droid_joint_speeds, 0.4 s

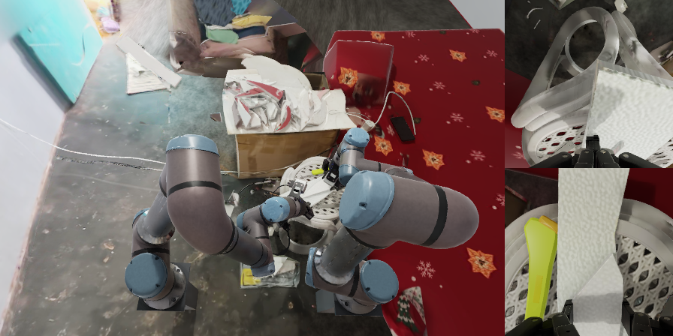R joints 76 -84 132 -134 -87 -128, 416 -288 28, -4 7 -100, -90 -43 0, 55. L joints 10 -62 130 -195 -72 -22, 314 -188 29, 40 -51 -76, 78 63 -1, 1. Camera -142 38 1072, 51 0 -86, 2 -100 1

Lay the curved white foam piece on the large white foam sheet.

[-0.03, -0.22, -0.16, 0.39, 0.00, -0.03, 0.84, 0.00, 0.00, 0.00, 0.00, 0.00, 0.00, 1.00]
